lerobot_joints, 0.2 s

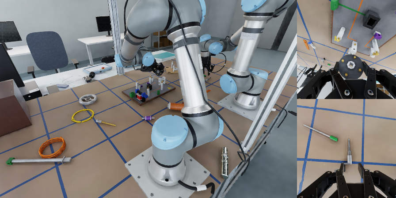R joints 65 -92 136 -138 -106 59, 377 -479 80, -7 -27 -96, -99 -9 10, 45. L joints -105 -117 -100 -38 52 228, 557 -90 143, 3 -65 -76, 93 29 -21, 70. Camera -235 641 579, 66 -52 -54, -63 -78 -1
{"right_j1.pos": 65.3, "right_j2.pos": -92.0, "right_j3.pos": 135.5, "right_j4.pos": -138.3, "right_j5.pos": -105.6, "right_j6.pos": 59.4, "right_grip.pos": 51, "left_j1.pos": -105.3, "left_j2.pos": -117.2, "left_j3.pos": -99.9, "left_j4.pos": -38.0, "left_j5.pos": 51.8, "left_j6.pos": 227.7, "left_grip.pos": 80}

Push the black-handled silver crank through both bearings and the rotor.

{"right_j1.pos": 65.3, "right_j2.pos": -92.0, "right_j3.pos": 135.5, "right_j4.pos": -138.3, "right_j5.pos": -105.6, "right_j6.pos": 59.4, "right_grip.pos": 50, "left_j1.pos": -107.6, "left_j2.pos": -122.1, "left_j3.pos": -96.2, "left_j4.pos": -33.4, "left_j5.pos": 49.2, "left_j6.pos": 239.9, "left_grip.pos": 35}
